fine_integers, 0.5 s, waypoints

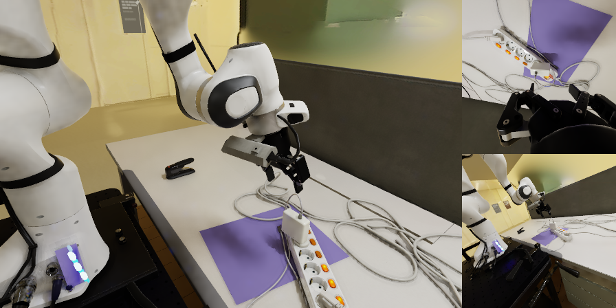R 477 -137 187, 30 -9 -95, -6 99 -11, 88. Camera 44 -537 542, 51 75 -42, 83 -56 0
47744,-13711,18689,-1052,28379,-1438,8800

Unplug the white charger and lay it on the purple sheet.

46616,-17331,14430,-554,26193,117,8800
